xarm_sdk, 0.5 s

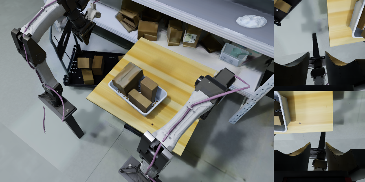R 286 -321 259, 30 11 -95, 2 -99 -11, 34. L 286 322 257, 28 -9 -96, -2 -100 9, 35. Camera -122 -368 978, 41 34 -85, 64 -77 0
right.set_servo_cartesian([286.3, -320.5, 258.8, -173.2, -17.5, -1.1])
right.set_gripper_position(333)
left.set_servo_cartesian([286.3, 322.5, 257.5, 174.6, -16.1, 0.3])
left.set_gripper_position(337)

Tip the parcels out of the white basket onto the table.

right.set_servo_cartesian([316.4, -215.8, 166.5, -154.5, 1.6, -0.5])
right.set_gripper_position(329)
left.set_servo_cartesian([332.5, 212.1, 170.1, 155.5, 0.9, -3.5])
left.set_gripper_position(328)
